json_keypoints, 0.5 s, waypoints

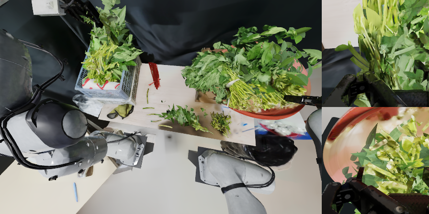R 350 -510 409, 50 -3 -86, -1 100 -4, 88. L 514 427 573, 20 -16 -97, 11 98 -14, 63. Camera 64 -1 917, 29 14 -95, 18 -98 -9
{"right": {"points": [289.6, -506.6, 512.6, 350.5, -564.3, 411.3, 349.2, -456.6, 406.5]}, "left": {"points": [489.9, 446.0, 688.9, 519.1, 467.3, 567.2, 509.7, 386.0, 578.8]}}

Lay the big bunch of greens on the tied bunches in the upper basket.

{"left": {"points": [502.3, 495.0, 679.1, 530.7, 494.8, 560.6, 523.4, 452.7, 566.7]}}
